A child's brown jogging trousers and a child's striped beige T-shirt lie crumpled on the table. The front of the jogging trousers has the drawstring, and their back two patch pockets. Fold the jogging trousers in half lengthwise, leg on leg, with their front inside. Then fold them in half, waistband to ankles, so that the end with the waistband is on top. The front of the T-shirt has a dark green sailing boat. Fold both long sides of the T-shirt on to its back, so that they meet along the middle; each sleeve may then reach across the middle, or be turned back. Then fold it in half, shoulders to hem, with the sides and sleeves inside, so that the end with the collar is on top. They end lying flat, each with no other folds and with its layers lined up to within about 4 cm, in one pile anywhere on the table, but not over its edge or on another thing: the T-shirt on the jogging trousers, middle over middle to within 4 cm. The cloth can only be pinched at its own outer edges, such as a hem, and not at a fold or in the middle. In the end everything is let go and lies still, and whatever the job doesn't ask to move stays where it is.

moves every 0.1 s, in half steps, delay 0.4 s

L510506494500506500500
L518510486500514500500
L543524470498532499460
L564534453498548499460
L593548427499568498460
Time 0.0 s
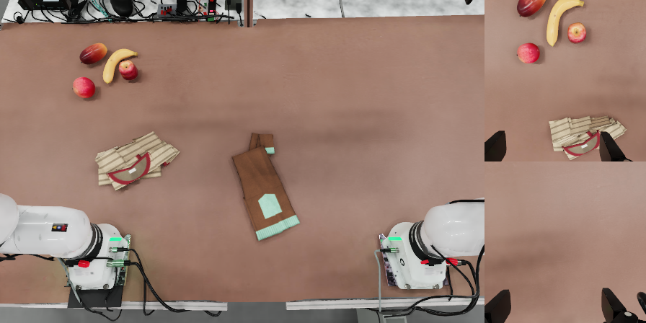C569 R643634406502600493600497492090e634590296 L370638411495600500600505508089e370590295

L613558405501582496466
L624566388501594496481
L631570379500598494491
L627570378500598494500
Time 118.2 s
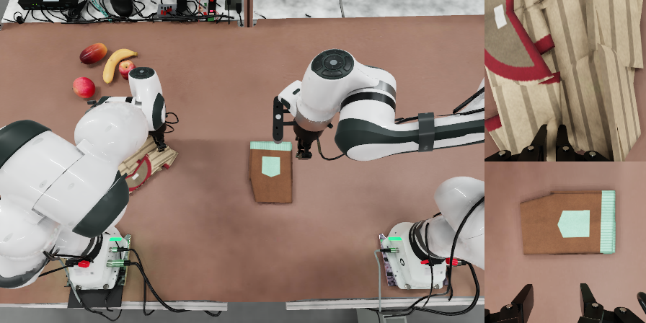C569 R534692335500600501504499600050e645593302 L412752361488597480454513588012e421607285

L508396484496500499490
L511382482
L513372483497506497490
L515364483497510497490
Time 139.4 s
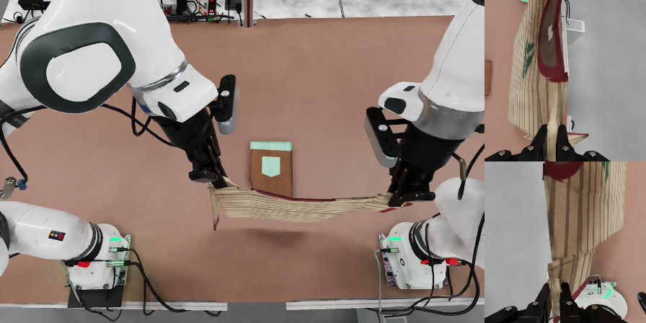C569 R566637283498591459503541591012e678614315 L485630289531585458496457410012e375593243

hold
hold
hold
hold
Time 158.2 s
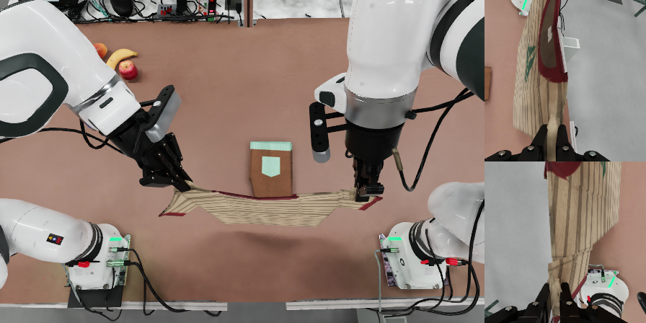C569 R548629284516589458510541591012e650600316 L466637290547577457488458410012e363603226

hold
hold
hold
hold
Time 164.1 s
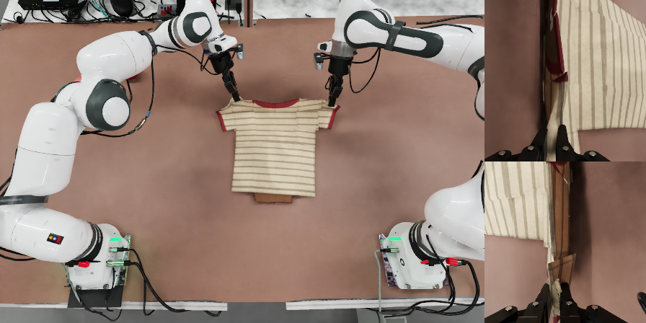C569 R575738400496584445508555583012e652650353 L487737405534575444498441420012e400653348

R503500495 L494496500
R510490501 L491494502
R512488503 L492494500
R508488500 L494494498
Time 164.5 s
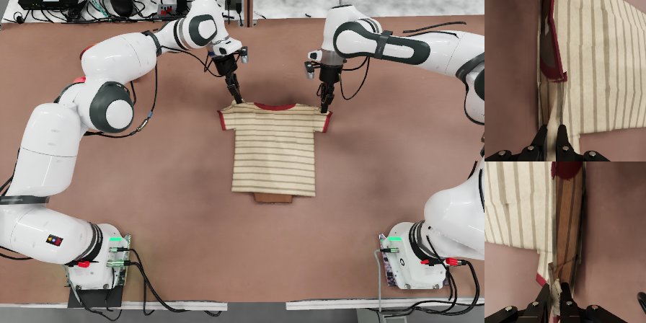C569 R569746396498583444503556583012e649653354 L490739404531578445497443418012e402653347

R507490498 L497496495
R503492495 L497498495
R502494494 L498498493
R501496496 L498498491
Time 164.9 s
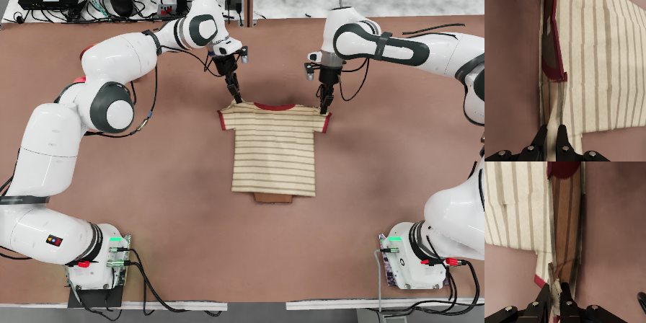C569 R570745397497583445503556583012e650654354 L489739405530578446497444417012e402653347

R501498498 L500498492
L502496494
L503496497
L502498499
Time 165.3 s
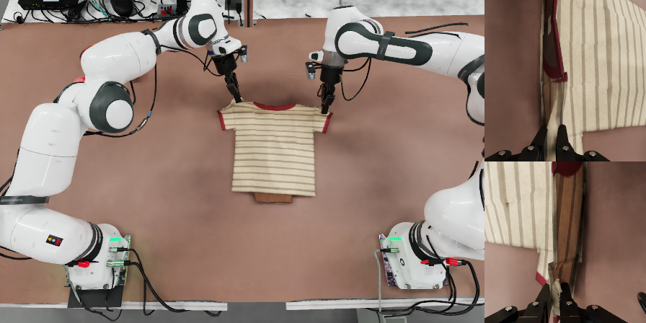C569 R570744396498584445504555583012e651653354 L488739405530578446497444417012e401652347

hold
hold
hold
hold
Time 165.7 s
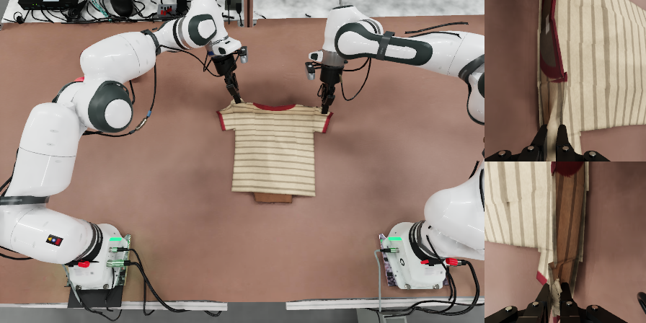C569 R570744396498584445504555584012e651652353 L488738404530578445496443418012e401652347

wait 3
R497502503 L503504505501500502490
R496506507 L503510511505500503490
R496512514 L503520521513500507490
R496516522 L502532532520500511490
R496518524 L502536533521500514490
R492516525 L501534527521500516490
R489514520 L499526518515500512490
R488510515 L498518514510498511490
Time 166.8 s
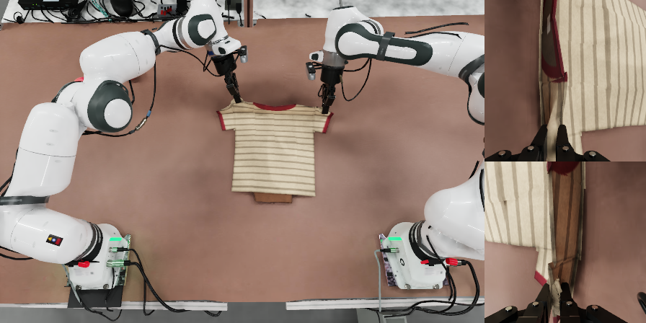C569 R571745397498584445505555584012e651652353 L488739406530580447497446416012e401652347

R489508512497496503490 L496512509506498510490
R489508510497496503490 L494508509506498510490
R492508506497496503528 L494508509506498510528
R496506501496498501528 L496506507506498508528
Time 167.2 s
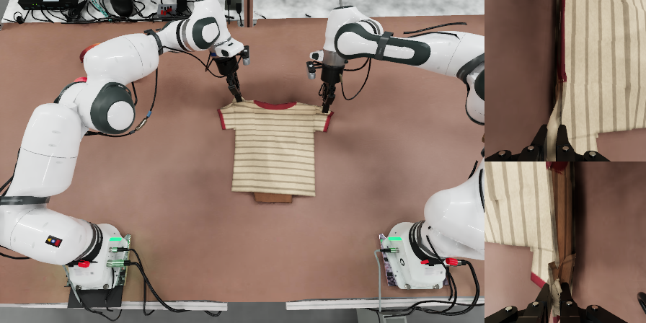C569 R572746399499584446506554584012e649653354 L489742408528583453498451413012e403652347

R500502500496498499528 L498504506504498507528
R504500499498498499516 L499502504503500505519
R504498501 L499500502501500502507
R504496501
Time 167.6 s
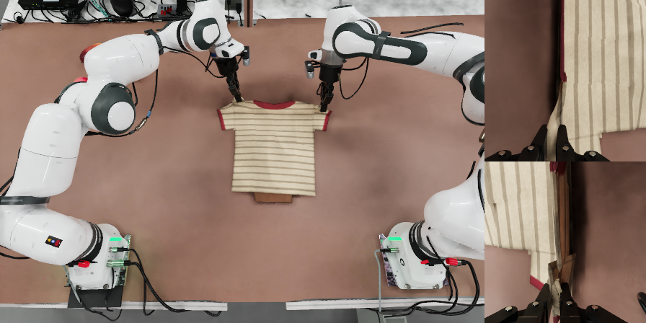C569 R570747400498584445504555584024e648654354 L489743409527584454499452412020e403652346

R504496499
R502496499
R502496499
R502496499
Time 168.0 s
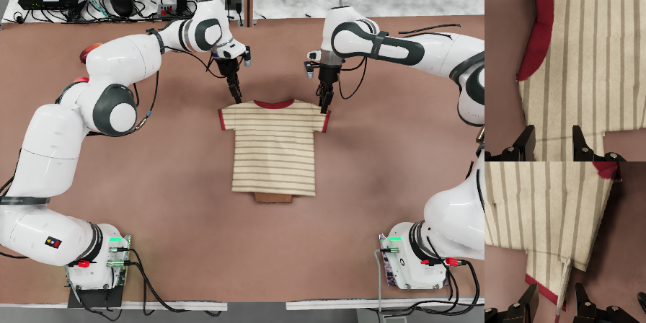C569 R570748400498583444504556583040e647656355 L489743409525586455500453411039e404651346

R502498499
hold
R504494507 L500496506502500501500
R507488514 L501492513505500503500
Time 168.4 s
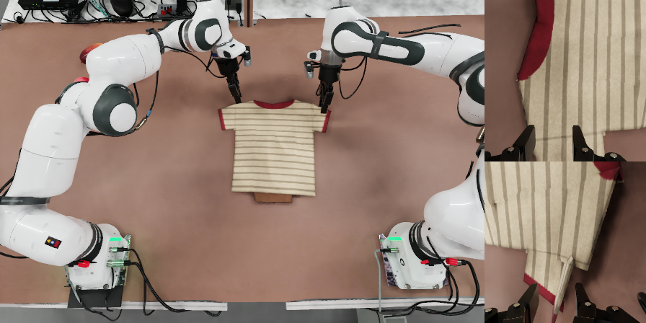C569 R570748400498583444504556583040e647656355 L488743409525586455500454411039e404651346

R510472534501502498500 L498480532516500508500
R511458554 L496468548527500515500
R514436564506510493500 L491450558530498518500
R514420564507516489500 L489434559532496521500
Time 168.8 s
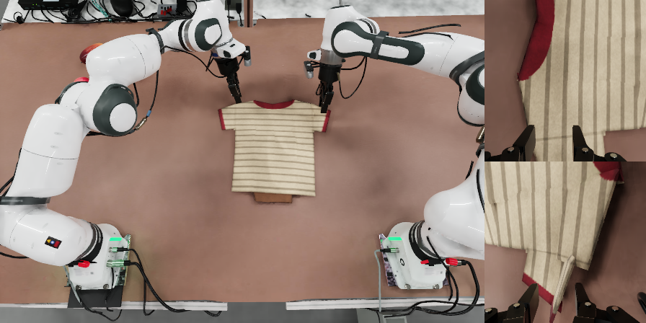C569 R570747401498583444503556583040e646656355 L488743410525586456501454411039e404651346

R501410544513530483500 L470420536524488519500
R488404524515544475500 L451414514518484517500
R441426489517556473500 L421424469512478516500
R400450462519564476500e503410472 L396434430509476515500
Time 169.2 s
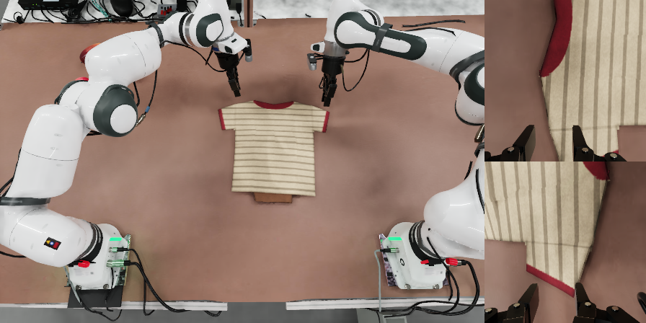C569 R573741408498584446507554584040e645654355 L487738418519593467504466406039e405647344

R370482437520568478500e497414470 L372444386507474514500
R361504424518570480500 L354446353505472514500
R358516418518572478500 L348448337505470512500
R353520421518576478500 L352450331506470510500
